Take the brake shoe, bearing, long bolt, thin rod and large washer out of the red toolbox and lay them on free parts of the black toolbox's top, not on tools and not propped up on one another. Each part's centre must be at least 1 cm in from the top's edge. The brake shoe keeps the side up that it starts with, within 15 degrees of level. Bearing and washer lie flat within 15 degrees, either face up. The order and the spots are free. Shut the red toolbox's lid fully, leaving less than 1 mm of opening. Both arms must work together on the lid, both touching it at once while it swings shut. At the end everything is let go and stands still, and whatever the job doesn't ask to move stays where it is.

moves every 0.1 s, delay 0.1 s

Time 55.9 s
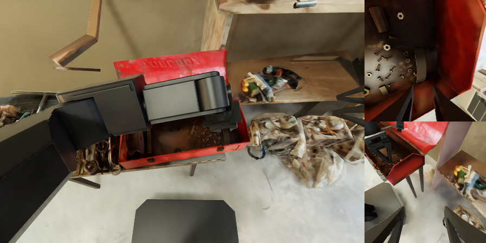C559 R596583312437564544558500582056e638553218 L536619311535593498593465497028e449567303

L504517503e505511493
L501506501e502506496
hold
L500498501
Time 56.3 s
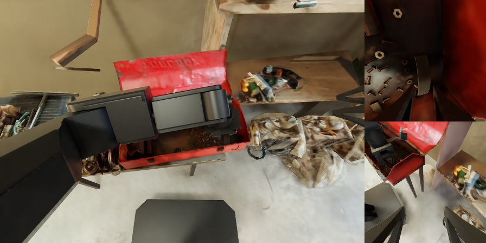C559 R596583312437564544558500582056e638553218 L536625311534594500594466497028e451570301

L500497502
L501497501
L501497502
L500498501
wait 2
L503506500500499500500
L506511499500498500500
L507515498
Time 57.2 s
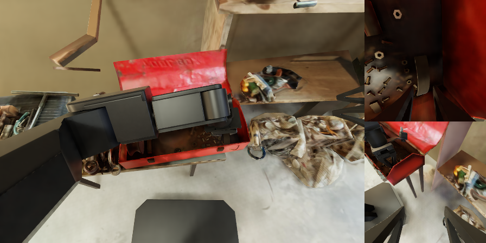C559 R596583312437564544558500582056e638553218 L537625312535594500594465499028e452571300

L507516496
L503515500
L502513501
L501510499
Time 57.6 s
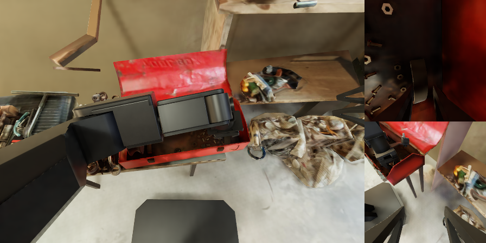C559 R596583312437564544558500582056e638553218 L540629312536593500593464500028e453573299

L501507498
L500505498500501500471
L500505499500500500471
L498505499500500501481
